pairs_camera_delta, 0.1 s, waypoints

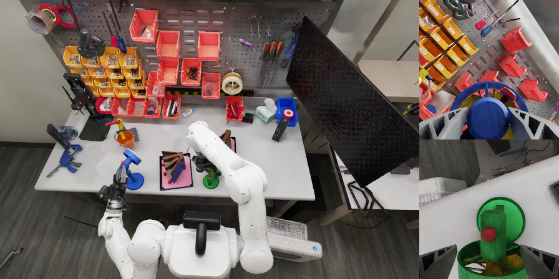R 1 158 1145, 16 64 75, -92 -18 35, 54. L -426 137 1093, 17 -98 9, 63 4 -78, 34. Camera 1198, 1 -54 -84

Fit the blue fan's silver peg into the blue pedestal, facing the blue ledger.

R: position x=+0 y=+0 z=+0 rotation rx=+0.0 ry=+0.1 rz=-0.3 grip=+1 | L: position x=-1 y=+6 z=+10 rotation rx=+0.0 ry=+0.1 rz=-0.2 grip=-34
